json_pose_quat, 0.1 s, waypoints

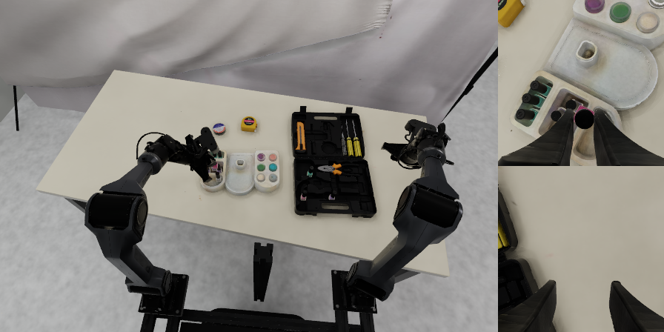R 380 -477 136, 33 -18 -93, -46 -89 0, 40. L 374 150 149, 34 -45 -83, -90 -42 -14, 14. Camera -132 15 962, 51 1 -86, 0 -100 -2
{"right": {"position": [0.380, -0.477, 0.136], "rotation": [0.048, 0.954, -0.232, 0.186], "gripper": 0.040}, "left": {"position": [0.374, 0.150, 0.149], "rotation": [0.096, 0.794, -0.532, 0.278], "gripper": 0.014}}

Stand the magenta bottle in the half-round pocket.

{"right": {"position": [0.380, -0.477, 0.137], "rotation": [0.048, 0.955, -0.226, 0.187]}, "left": {"position": [0.365, 0.161, 0.142], "rotation": [0.106, 0.797, -0.531, 0.267], "gripper": 0.000}}
